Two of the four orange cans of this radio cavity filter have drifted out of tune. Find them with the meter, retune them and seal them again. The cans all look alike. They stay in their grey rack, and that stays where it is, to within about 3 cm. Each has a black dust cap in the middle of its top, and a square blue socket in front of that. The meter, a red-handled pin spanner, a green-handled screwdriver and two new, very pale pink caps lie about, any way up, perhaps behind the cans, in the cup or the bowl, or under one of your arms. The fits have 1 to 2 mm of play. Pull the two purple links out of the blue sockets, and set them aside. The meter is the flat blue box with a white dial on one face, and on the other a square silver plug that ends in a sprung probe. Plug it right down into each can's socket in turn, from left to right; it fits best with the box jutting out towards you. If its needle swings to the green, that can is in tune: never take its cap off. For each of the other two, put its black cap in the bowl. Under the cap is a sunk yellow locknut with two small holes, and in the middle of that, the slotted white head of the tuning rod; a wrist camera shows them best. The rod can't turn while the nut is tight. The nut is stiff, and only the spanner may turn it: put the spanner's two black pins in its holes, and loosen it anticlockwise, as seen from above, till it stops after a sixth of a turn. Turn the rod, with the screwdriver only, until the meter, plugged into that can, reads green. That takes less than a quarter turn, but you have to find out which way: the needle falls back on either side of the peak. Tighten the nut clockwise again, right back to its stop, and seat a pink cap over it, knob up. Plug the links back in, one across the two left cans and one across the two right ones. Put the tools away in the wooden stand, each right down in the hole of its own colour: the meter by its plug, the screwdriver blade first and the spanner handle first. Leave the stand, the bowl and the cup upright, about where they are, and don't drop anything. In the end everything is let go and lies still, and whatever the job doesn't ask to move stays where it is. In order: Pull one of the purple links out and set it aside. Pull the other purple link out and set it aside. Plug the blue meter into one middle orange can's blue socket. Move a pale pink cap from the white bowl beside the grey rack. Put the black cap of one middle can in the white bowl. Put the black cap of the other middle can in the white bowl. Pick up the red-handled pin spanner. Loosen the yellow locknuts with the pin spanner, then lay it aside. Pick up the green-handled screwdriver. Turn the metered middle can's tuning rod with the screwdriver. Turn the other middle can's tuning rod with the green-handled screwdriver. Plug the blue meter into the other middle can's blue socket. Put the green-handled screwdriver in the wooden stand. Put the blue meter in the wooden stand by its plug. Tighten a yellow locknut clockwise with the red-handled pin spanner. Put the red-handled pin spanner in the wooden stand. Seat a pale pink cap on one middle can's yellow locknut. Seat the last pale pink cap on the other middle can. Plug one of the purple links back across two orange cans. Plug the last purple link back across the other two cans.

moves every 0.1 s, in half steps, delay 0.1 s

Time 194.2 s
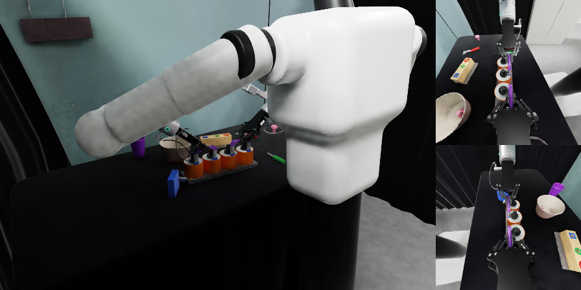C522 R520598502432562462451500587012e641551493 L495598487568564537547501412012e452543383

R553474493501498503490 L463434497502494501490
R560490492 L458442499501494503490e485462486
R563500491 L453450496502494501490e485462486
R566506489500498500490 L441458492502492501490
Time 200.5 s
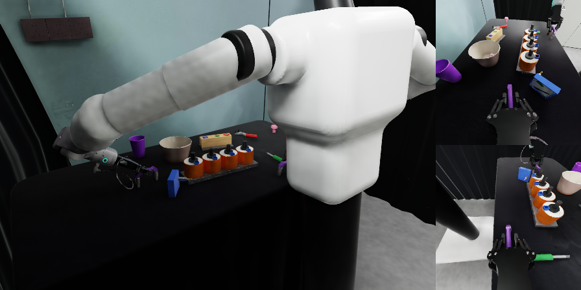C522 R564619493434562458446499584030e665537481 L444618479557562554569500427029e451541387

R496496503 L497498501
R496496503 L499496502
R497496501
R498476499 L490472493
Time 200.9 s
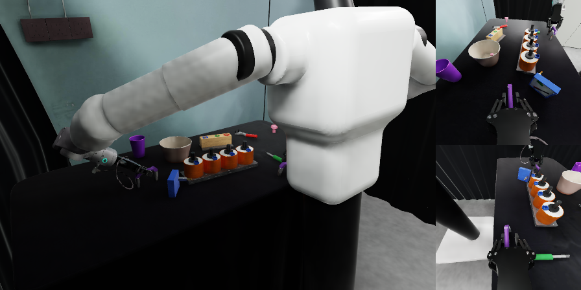C522 R564619493433562458446499584031e665537482 L443618479557562554569500427030e451540386

R500456500 L480446483
R504456502 L492448485499504515500
R504466502 L513462491498510526500
R503484499 L534472495496518529500
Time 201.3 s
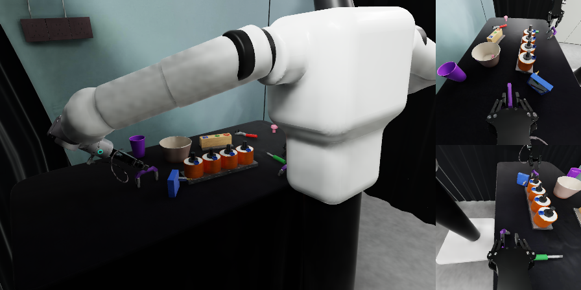C522 R563611493433561458447499585031e667533482 L443610476553568551566505425030e449535380

R502496501 L536480496495520531500
L539484498495522531500
L540488496495522531500
L539490498494522530496
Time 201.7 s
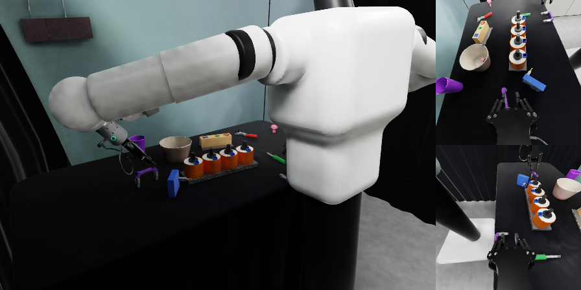C522 R563610493433561458446499584031e667532482 L449608475544580541553514417030e448529376

L539490498492522529500
L539490498490524529500
L542492497490526529500
L543496499489526526500
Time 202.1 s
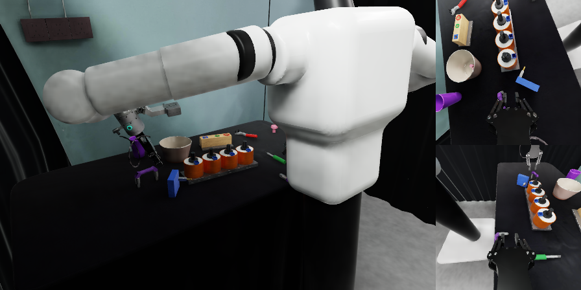C522 R563610493433561458446499584031e667532482 L457607473528592527533518407028e447526377

L544498498487526525500e494480535
L542498497487528525500e494476542
L539498498486530524500
L539502498485528521500
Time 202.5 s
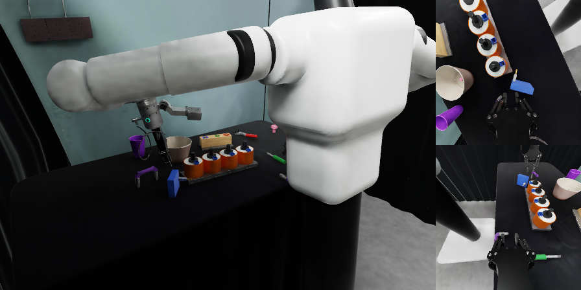C522 R563610493433561458446499584031e667532482 L464607472517597515514513402028e446523384

L541506498483528520500
L535516498485524517500
L527522500489518512500e504474554
L520522497491512509500e504468545
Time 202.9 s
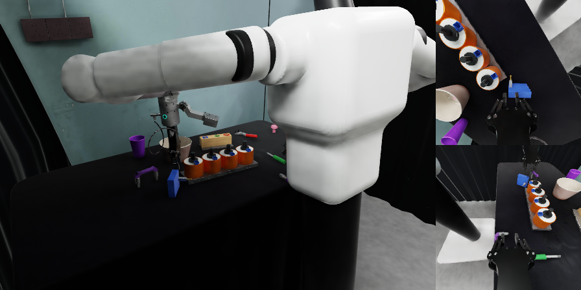C522 R563610493433561458446499584031e667532482 L471610471505600502495502400028e447522394

L504510500496508507500
L501510503
L499514502
L500516500e501482516
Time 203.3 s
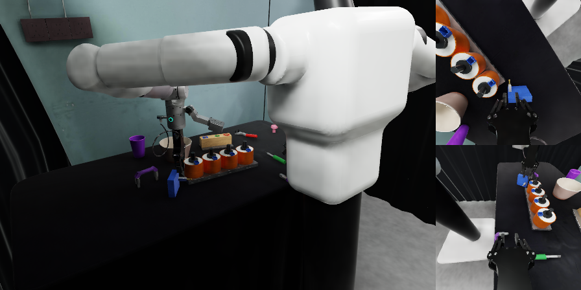C522 R563610493433561458446499584031e667532482 L473612471502600499490499401028e447519400

L501518498e503478517
L493512501
L497512501
L499508502
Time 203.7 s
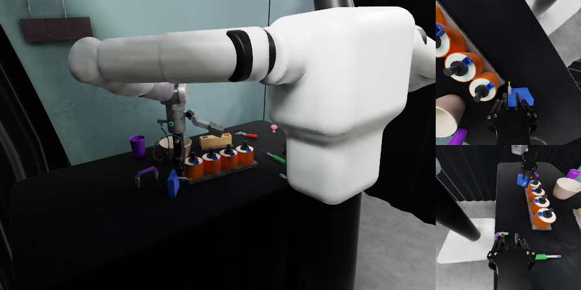C522 R563610493433561458446499584031e667532482 L473616471502600499490499401028e447516402

L500506500e502490510
Le502488510
hold
hold
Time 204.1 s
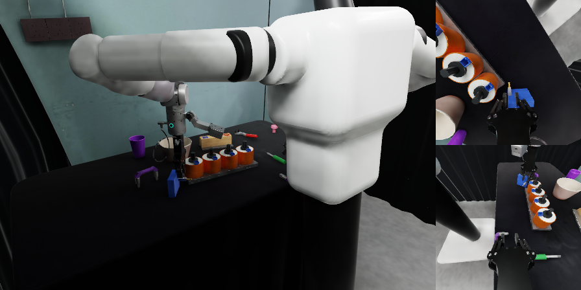C522 R563610493433561458446499584031e667532482 L473617471502600499490499401028e448515403

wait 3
L502512501
L504520502499498502500
L504524497
L503520499
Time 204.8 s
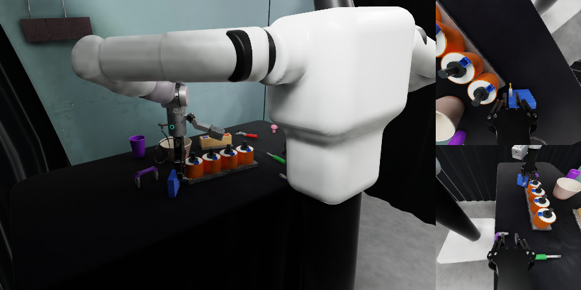C522 R563610493433561458446499584031e667532482 L473619472501600499490499400028e448516404

L501518498e504496513
L503516499e504494513
L498514499
L498514499
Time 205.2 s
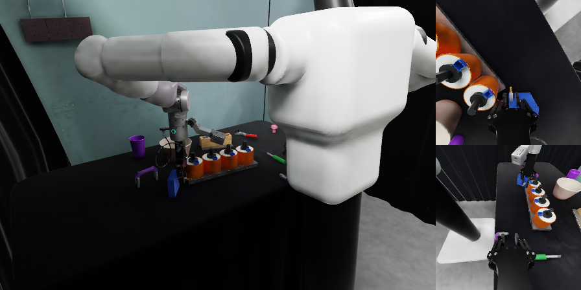C522 R563610493433561458446499584031e667532482 L473622472501600499491499400028e449516406

L501512498
L501506498
hold
L503502499500498500472
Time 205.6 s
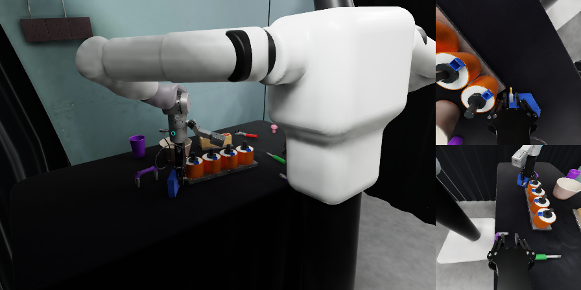C522 R563610493433561458446499584031e667532482 L473624471501600499491499400027e449517406

L503502499500498500472
L501502498500500500485
L501500498500500500491
L503500499500500500491
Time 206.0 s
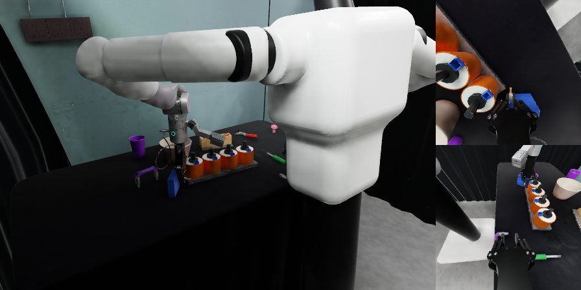C522 R563610493433561458446499584031e667531482 L473624471501600499491499400010e449516406

L503500499500500500491
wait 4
R497496496509494505507 L500480500
R495490493516488508507 L500460500
R490486488520484513500 L498438508500496500491
R488486489524482514500 L502426514503490499491
R491490491515488510500 L499446515503492499491
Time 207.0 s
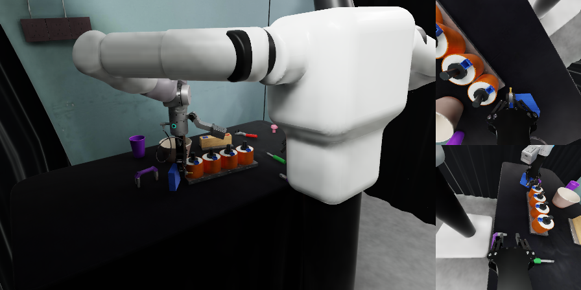C522 R562608492433562460439485578037e668530482 L474616471501600498493498400010e448513405

R489488490517488511500 L506452523504484497491e502470505
R487488491524484514500 L514446534504472493491e504468513
R489490490515488510500 L505456534504480497491
R490492493517488511500 L507458535504478497491
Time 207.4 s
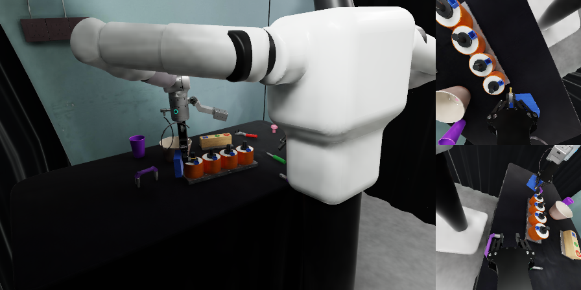C522 R560606491432562462434469568037e668529482 L477606476505600500507499400010e448508406

R486488493526484515500 L516448539502468492491
R491490491515490510500 L511460532503480495491
R489490490516488508500 L508464533503478495491
R486490493525482513500 L517454538500468491491e510476521
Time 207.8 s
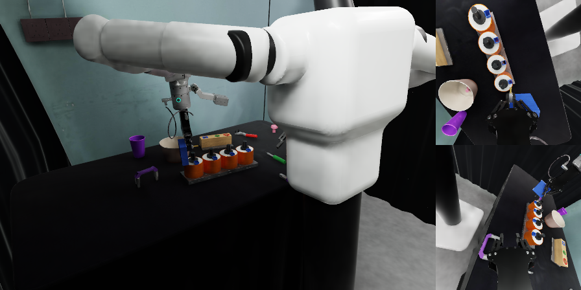C522 R558605490430562465431455557037e668528481 L480598482509600502525499403010e449506408

R480484490528480516500 L520446548500464491491e513472527
R479486492530482515500 L514446552501464494491
R479488492530482515500 L517450551502464492491
R479488492529482514500 L519450550501464489491
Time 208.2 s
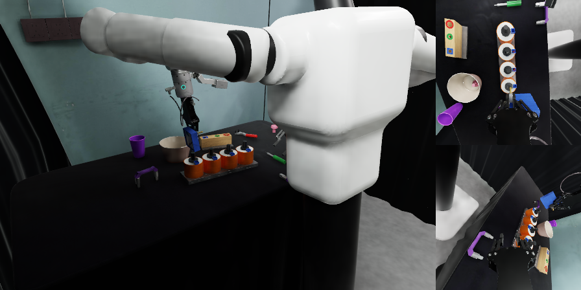C522 R555603489429563469430438535037e669528481 L484589490515599504549496413010e452503413

R479488492529482513500 L522454549499464488491
R476486490531482514500 L522456549498464490491e516488531
R475486492530482515500 L523460548496464489491e519488532
R475488492529482514500 L518462549496464489491
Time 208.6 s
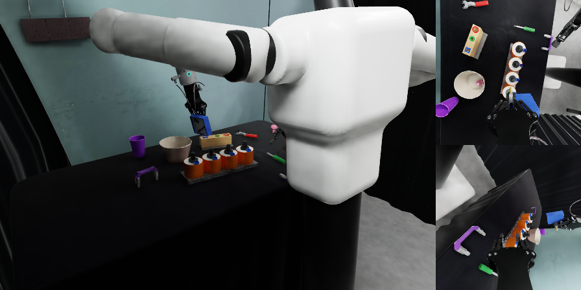C522 R551601489427563474433426510037e669528481 L489580499522597507570489429010e454503418

R474490494529482513500 L512472538498474490491
R472488493532484512500 L511484526499484493491
R471486494534486513500 L504492513499492497491e509484509
R471486494531486514500 L502496505e507474504
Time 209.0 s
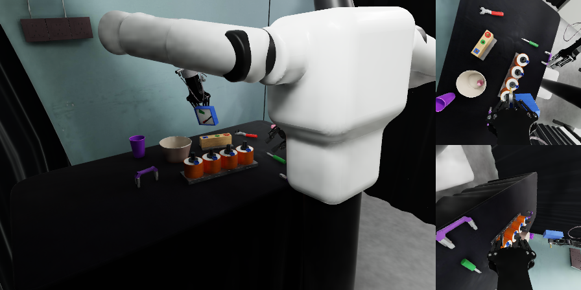C522 R546599489424562481440422483037e668530481 L492576505527596509580483442010e457503422

R471488494532486512500 L491496504
R471488496533486510500 L495496504
R470488494533488510500 L498496504
R468486497533490510500 L498496504e506474501
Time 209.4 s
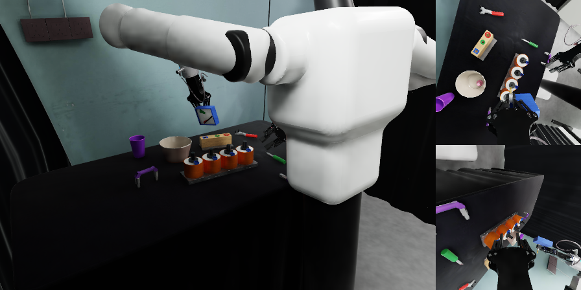C522 R541598489421561489448426457037e667533481 L492576505526596508580483442010e457500423

R468486493533488510500 L498496504e508468502
R467486494535490511500 L492496503
R464486495534492508500
R465486494534492508500
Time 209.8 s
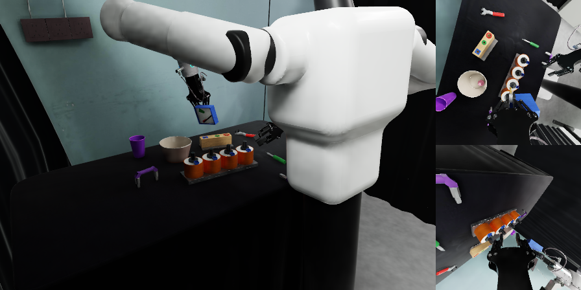C522 R535596490418558500456438435037e666537481 L492575506526596509580484442010e458497423

R464482495536494509500 Le510468503
R467484494535496506500 Le513462502
R463480493535498506500 L493498501
R463478493535498506500
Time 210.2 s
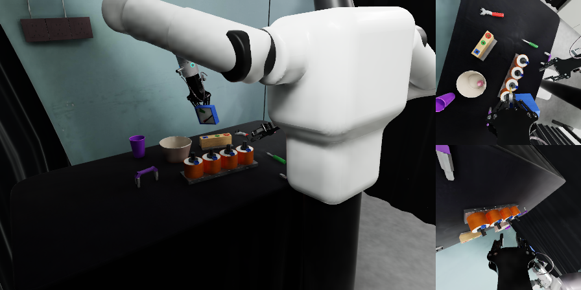C522 R528593491416552513461457419037e663543480 L492575506526596509580484442010e459494423

R462476490535500506500
R463476493535502506500 Le513470502
R463474488533504506500 Le514466503
R465472489536506505500 L493500501
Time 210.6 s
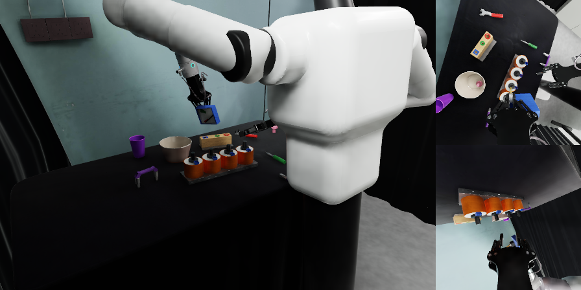C522 R521588492415543530460483410037e657552480 L492575506526596509580484442010e460492424

R463468484536506505500
R464468482534506504500
R465464480532508503500 Le514472503
R467464481532510503500 Le516470504
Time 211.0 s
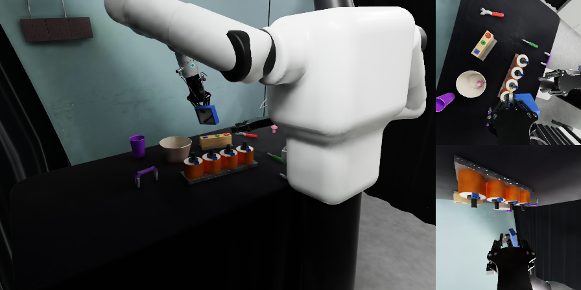C522 R516582491416532544455505411037e650560479 L493575505527596509580483442010e461490424

R477478484517506502500 L493498501
R480486487513504502500e458506526
R479480496518506500500e449502535
R474478494518504500500
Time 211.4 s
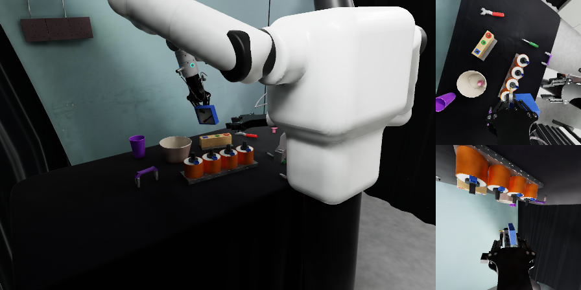C522 R511578489419524554449518416037e641565479 L492575505526596509580484442010e463487424

R480482495511504501500 Le514478503
R485496499e471492526 Le513478505
R485500503e475482537 L496500500
R483496507
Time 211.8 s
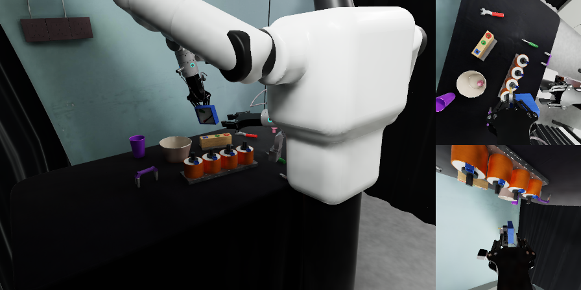C522 R508576489421521557447523418037e634566483 L492575506526596509580484442010e464485425

R486498506
R486500506
R487500507e482486522
R492500503e486484522
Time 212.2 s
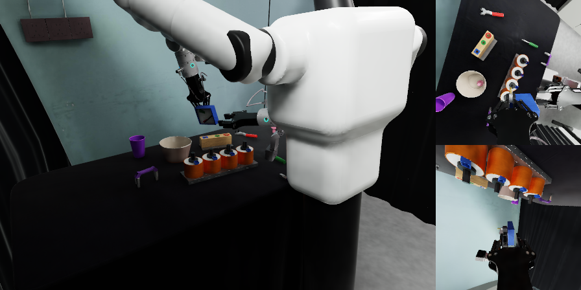C522 R506576491421520557447524418037e631564486 L492575505526596509580483442010e464485425

R496496500
hold
hold
hold
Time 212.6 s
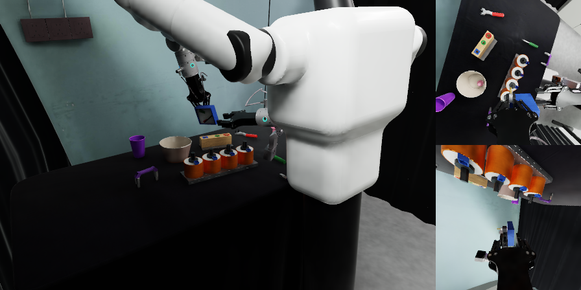C522 R505576491420520557447524418037e629563489 L492575506526596509580483442010e464484425

R487504507
R478508513
R479502510
R483500507499502502500
R483502507e476494512
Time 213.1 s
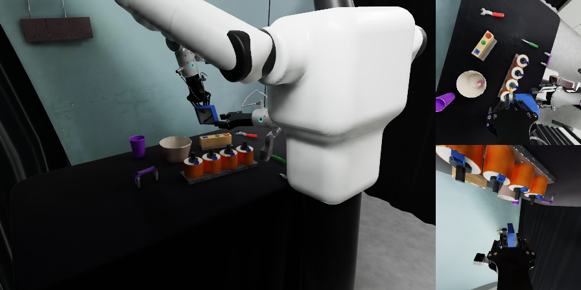C522 R501577493421520558447524419037e626563489 L492575506526596509580483442010e464484425

R482502509e478490516
R485500508
R486502506
R489502504498500499500
